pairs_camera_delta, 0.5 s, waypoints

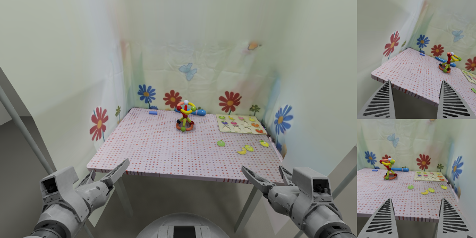R 291 174 501, 1 -19 98, 100 0 -1, 119. L -238 169 500, -1 -19 98, 94 -33 -6, 119. Base. Camera 587, 0 -84 -54

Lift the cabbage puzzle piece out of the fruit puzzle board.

R: position x=+0 y=+0 z=+0 rotation rx=-0.1 ry=+0.0 rz=+0.0 grip=-1 | L: position x=+0 y=+0 z=+0 | base forward=+25 left=+0 turn_left=+0.0
